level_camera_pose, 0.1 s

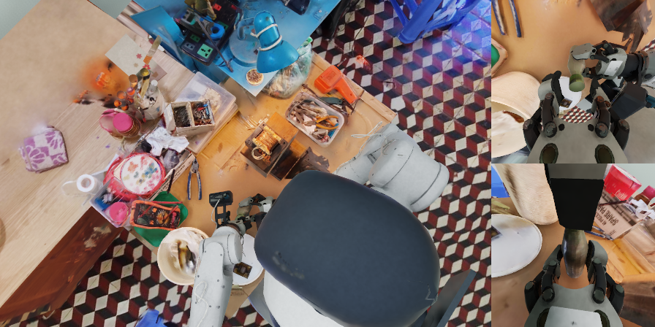R -12 1316 52, -96 28 -8, -18 -34 92, 46. L -21 1241 24, 17 92 36, 96 -24 15, 51. Camera 1420, 0 99 16, 100 0 0
R497829263404528492482466592046 L495810256517592536596476515051

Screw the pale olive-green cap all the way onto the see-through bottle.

R497829263404528492482466592001 L495811256517592536596476515011
